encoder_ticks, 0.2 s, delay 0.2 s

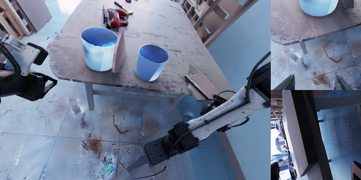R joints -89 109 22 55 -42 70, 116 -658 29, 67 -62 -39, -26 30 -92, 82. L joints -40 75 49 -14 -1 -1, 294 63 174, 59 -49 -64, -64 -77 0, 45. Camera -28 -34 507, 51 -39 -77, -37 -91 21
1032,3287,2302,2671,1573,2841,82,1589,2898,2608,1888,2041,2040,45

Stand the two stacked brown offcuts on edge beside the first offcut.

1046,3323,2312,2728,1582,2853,83,1589,2898,2608,1888,2041,2040,45
